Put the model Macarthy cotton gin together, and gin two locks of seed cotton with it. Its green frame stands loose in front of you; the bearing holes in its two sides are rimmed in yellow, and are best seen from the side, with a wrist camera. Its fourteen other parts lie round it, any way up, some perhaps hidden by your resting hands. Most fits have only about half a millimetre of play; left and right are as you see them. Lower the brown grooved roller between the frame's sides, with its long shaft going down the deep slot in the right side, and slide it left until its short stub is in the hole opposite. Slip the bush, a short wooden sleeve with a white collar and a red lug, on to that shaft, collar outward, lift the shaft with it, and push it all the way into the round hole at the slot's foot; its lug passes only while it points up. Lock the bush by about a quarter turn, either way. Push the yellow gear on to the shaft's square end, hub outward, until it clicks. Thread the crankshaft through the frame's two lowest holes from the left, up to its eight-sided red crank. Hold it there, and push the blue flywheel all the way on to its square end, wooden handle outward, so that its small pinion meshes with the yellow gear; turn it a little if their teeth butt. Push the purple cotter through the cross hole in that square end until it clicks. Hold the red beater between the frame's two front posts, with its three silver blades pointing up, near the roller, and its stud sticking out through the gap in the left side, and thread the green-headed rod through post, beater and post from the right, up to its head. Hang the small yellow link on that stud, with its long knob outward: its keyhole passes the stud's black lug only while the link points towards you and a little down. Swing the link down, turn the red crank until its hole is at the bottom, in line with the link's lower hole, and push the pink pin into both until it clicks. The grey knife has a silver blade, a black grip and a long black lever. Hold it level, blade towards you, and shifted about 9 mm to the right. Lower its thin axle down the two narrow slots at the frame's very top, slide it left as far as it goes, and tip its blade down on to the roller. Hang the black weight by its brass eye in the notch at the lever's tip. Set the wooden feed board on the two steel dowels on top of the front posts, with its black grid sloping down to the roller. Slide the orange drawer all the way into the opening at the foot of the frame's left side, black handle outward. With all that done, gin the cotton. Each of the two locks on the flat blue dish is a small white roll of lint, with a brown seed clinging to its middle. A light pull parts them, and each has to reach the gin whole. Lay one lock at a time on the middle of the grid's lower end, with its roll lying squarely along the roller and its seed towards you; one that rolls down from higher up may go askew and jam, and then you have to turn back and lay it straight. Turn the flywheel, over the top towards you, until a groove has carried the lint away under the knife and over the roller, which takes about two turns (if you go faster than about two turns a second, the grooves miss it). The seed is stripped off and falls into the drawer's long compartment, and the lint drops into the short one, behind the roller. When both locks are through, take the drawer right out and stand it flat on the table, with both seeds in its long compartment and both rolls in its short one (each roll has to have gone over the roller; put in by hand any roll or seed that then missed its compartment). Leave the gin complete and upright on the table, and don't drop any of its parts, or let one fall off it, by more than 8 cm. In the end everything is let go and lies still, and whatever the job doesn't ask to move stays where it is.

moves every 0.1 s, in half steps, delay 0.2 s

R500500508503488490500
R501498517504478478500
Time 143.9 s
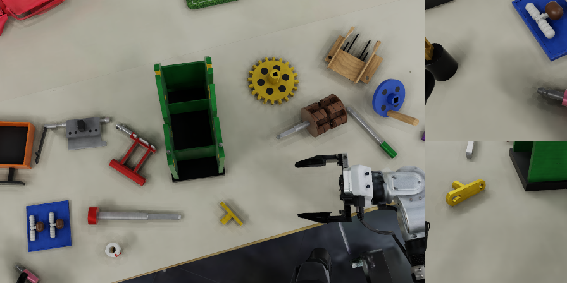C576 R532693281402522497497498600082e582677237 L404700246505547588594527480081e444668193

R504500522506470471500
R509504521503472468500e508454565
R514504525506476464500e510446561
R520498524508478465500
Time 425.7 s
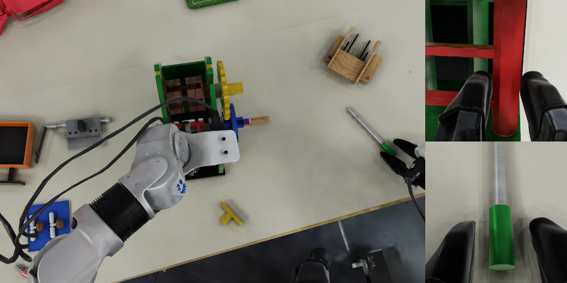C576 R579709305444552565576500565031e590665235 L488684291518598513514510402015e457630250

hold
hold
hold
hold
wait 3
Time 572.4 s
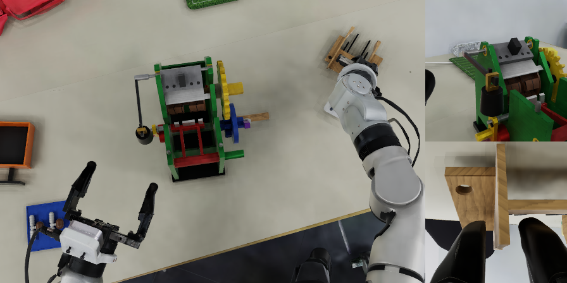C576 R571704346541563566415501553020e560656274 L465658281532489594595501468081e452679195

R500500500500500500492
hold
hold
hold
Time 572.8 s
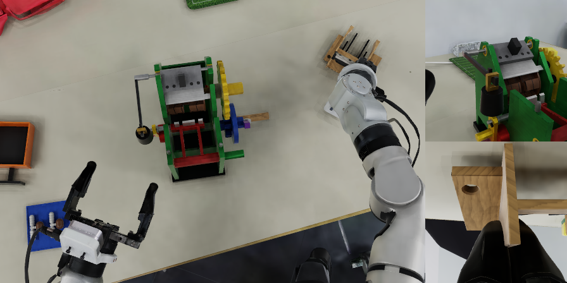C576 R571704346541563566415501553002e560656274 L465658281532489594595501468081e452679195

R500490500
R500482500
R496458501
R492442500
R496456501
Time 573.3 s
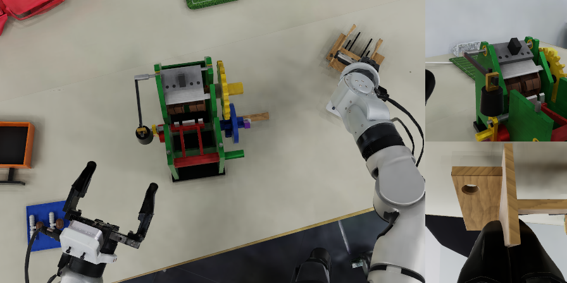C576 R572701346542563566415501553002e562654274 L465658281532489594595501468081e452679195

R488484499
R490500499
R491498502
R496496501
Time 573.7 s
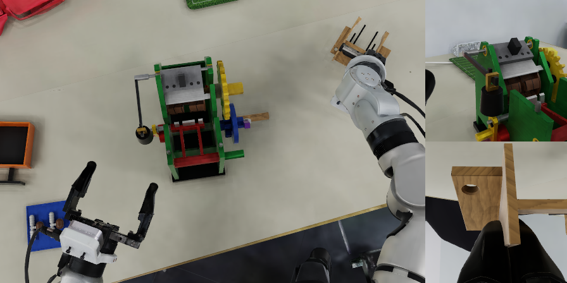C576 R572695346542563565415502553002e564651274 L465658281532489594595501468081e452679195

R496496501
R496498501
hold
hold
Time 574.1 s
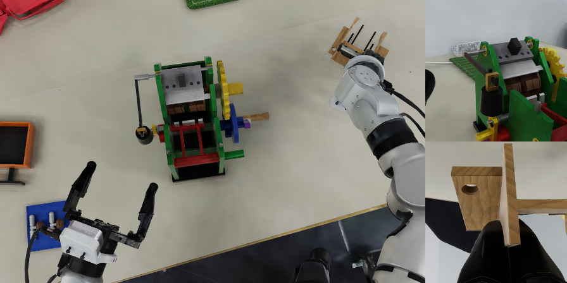C576 R571695346541563566415501553002e565650273 L465658281532489594595501468081e452679195

hold
R485476487499498510498 L500500500
R470454473496498520498 L501500498
R465464476497496518498
R456464473497492518498
R461454468498492516498
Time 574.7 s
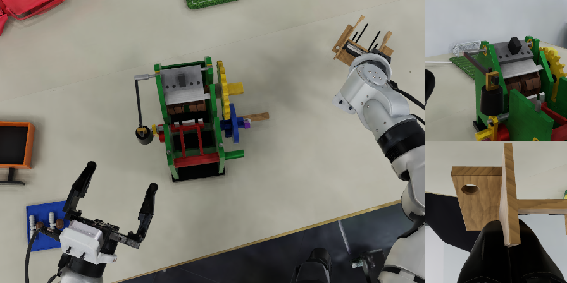C576 R570689343537566565415496553002e570647272 L465658280532490594595501468081e452679195

R459440461499492518498
R462458473498492514498
R461462468499490510498
R465454461500490506498
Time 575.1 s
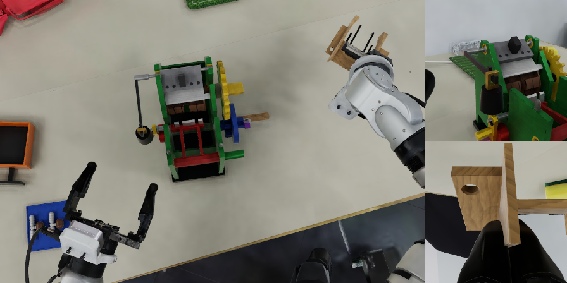C576 R564681338529570565414489550002e575642268 L465658280532490594595501468081e452679195

R460442451500488508498
R464458467500490506498 Le493492496
R465462463499488504498 Le491490495
R467460455499488502498
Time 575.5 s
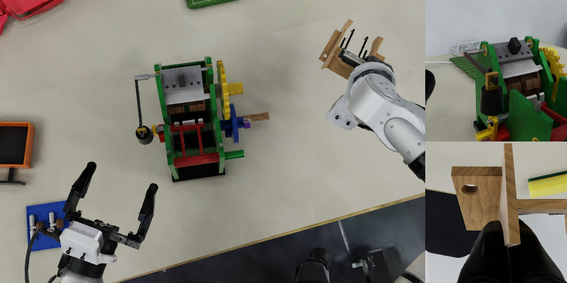C576 R559672331524571567412487545002e579638264 L465658280532489594595502468081e452679194

R462450443499484502498 L498504501
R466466459499488502497
R466468459498488501497
R462468452498486501497
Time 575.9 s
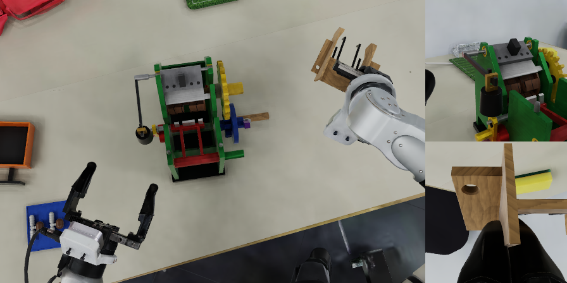C576 R555665323519571568409487539003e581634261 L465658280532489594595501468081e451678194

R457460440498482501497
R467474457498486501497
R460478459495486505497
R453478455493484504497
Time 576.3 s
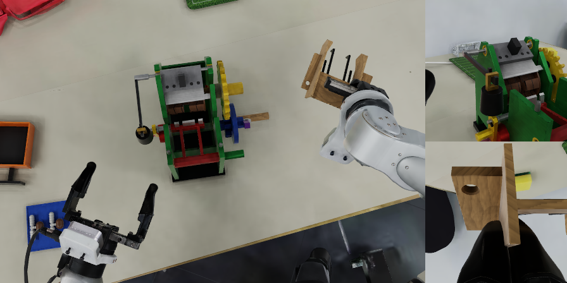C576 R550659316514571569406487532003e582632259 L465658280532489594595501468081e451678194

R440472447492480506497
R457484463493486504497
R451488469490486505497
R440486470490484505497e474480519 Le493490496
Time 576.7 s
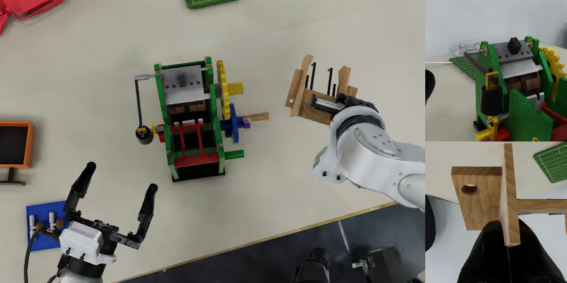C576 R542654309506573568404486524003e581630260 L465658280532489594595501468081e451677194

R424480468488480507497e466472524 Le491490495
R455496477487488502497
R451514484484488498497
R441508489487486496497
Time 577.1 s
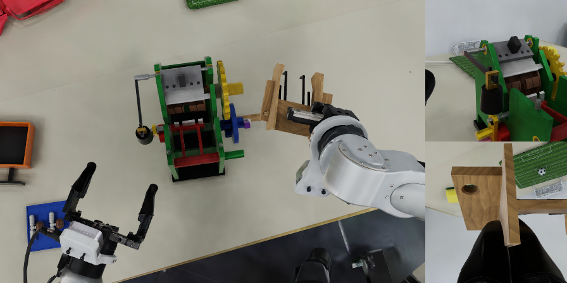C576 R531649303496575566402483514003e577627263 L465658280532490594595501468081e450676193

R418502487487482496497
R450504494488492497497
R452518499489492495497
R443528502492488491497
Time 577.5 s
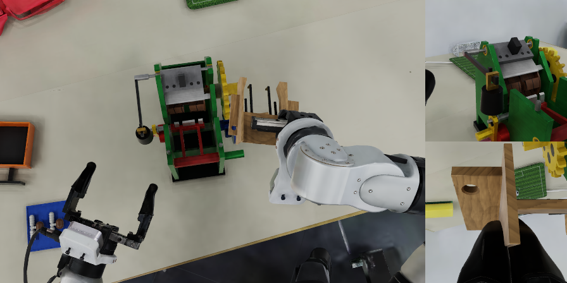C576 R518649300491580560401487503003e568624268 L465658280532489594595501468081e450676193

R423532501491482489497e432482520
R449518504496490493497e453476505
R457528504495492490497
R454546499493490490497
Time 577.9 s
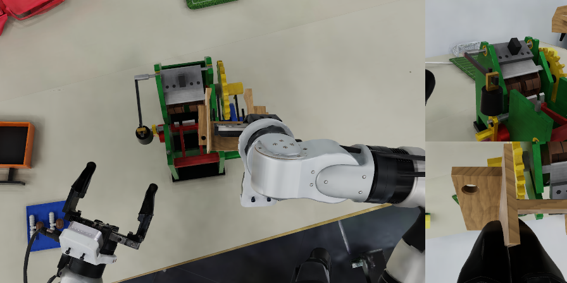C576 R509652300491582556400491496003e559622271 L465658280532489594595501468081e450676193

R445546497495484490497
R462532504498490493497e460490501
R468526503498492493497e464486496 Le492490498
R475526501497494495497 Le493490496
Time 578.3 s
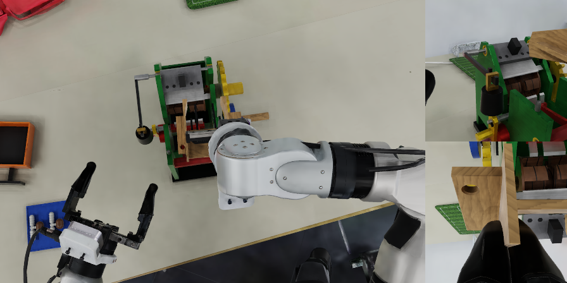C576 R501659299492584553401498489003e551621272 L465658280532489594595501468081e450676193

R478530498495496495497
R480520498497496497497
R484516499
R493514504e489490495
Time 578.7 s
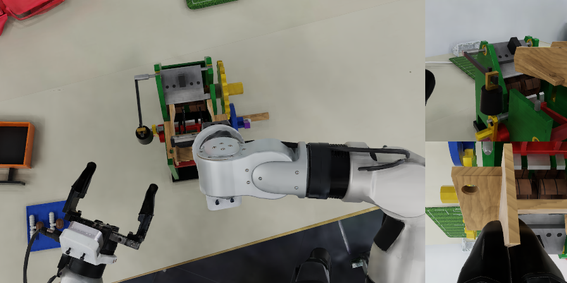C576 R496662299493585552401501485003e546619272 L465658280532489594595501468081e450675193

R498516508e493488494
R501516504
R499518504
R498516506
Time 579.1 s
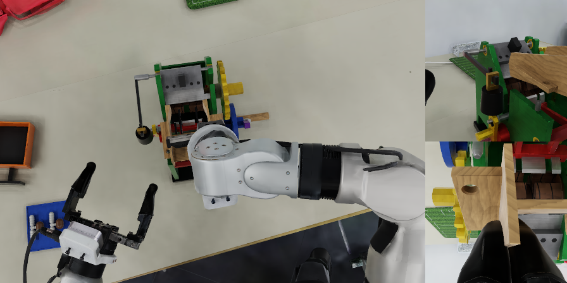C576 R495664300493585552401502484003e544618271 L465658280532489594595501468081e449675193

R498514506
R499510504
R497504503
R497502503
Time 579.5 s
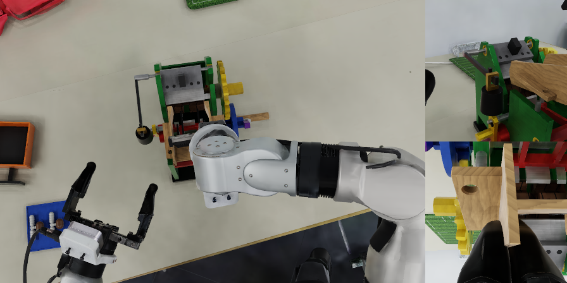C576 R496666300493586551401502484003e544619272 L465658280532489594595501468081e449675193

R497502503
R497502503
R498502501
hold
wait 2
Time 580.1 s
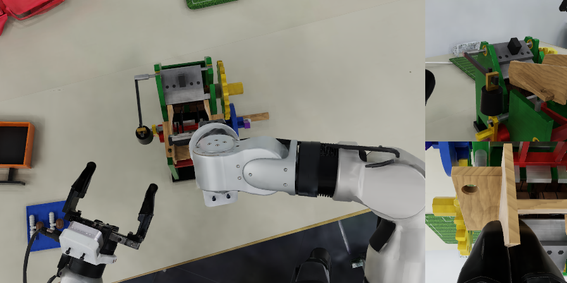C576 R495667301493586551401502484003e544619272 L465658280532489594595501468081e449675193

hold
R496504499
R496510501498500501497
R496508501
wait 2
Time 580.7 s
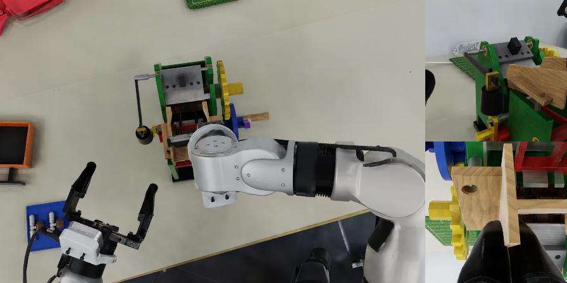C576 R495668301493586550401501484003e544619272 L465658280532489594595501468081e449675193

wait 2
R504500501
R506500502
R504500501
R504500501
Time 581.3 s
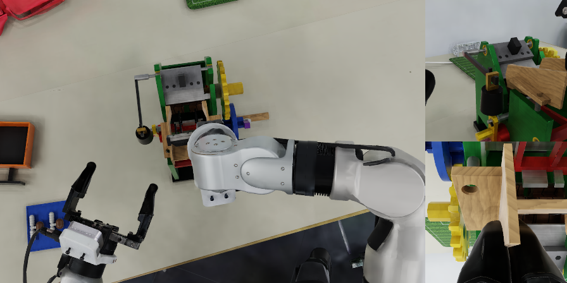C576 R495668301493586550401501484003e544620272 L465658280532489594595501468081e449675193

hold
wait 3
R502504501502502501497
R500508500
R500512500
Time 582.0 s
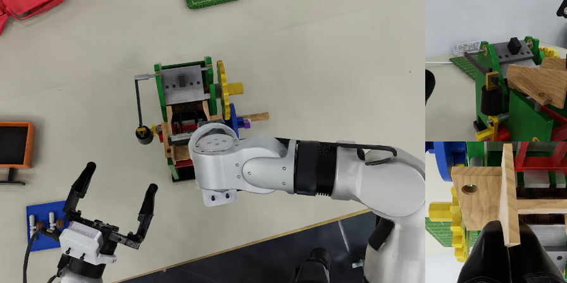C576 R495668301493586550401501484003e544620272 L465658280532489594595501468081e449675193

R500512500
R502514499
R502516499
R503518497
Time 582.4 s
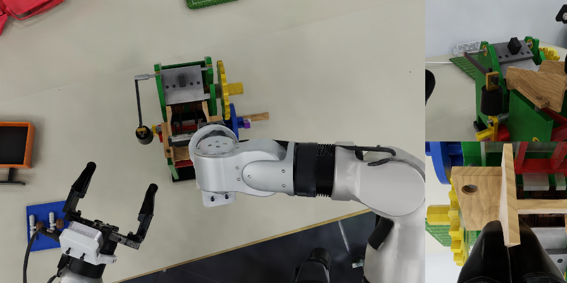C576 R495669301491585551401499485003e544620272 L465658280532489594595501468081e449675193

R503518497
R503512497
R503508497
R503508497
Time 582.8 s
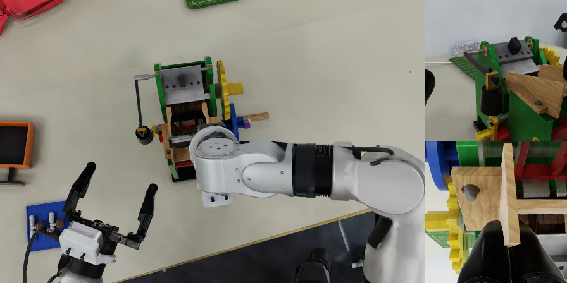C576 R495671301491585551401499485003e544621273 L465658280532489594595501468081e449675193

R503508497
R503506497
R503506497
R503506497
R503506497
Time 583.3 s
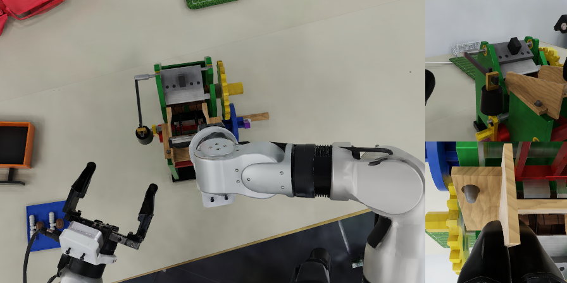C576 R495671301491585552401499485003e544621273 L465658280532489594595501468081e449675193

R503506497
R503506497
R503506497
R502504499
R502504499
R502504499
R502506499
R502506499
R502504499
R502502499500500500497
R502502501500500500520
R502502501500500500520
R499496502499502502514
R496494501
R495494503
R496494501
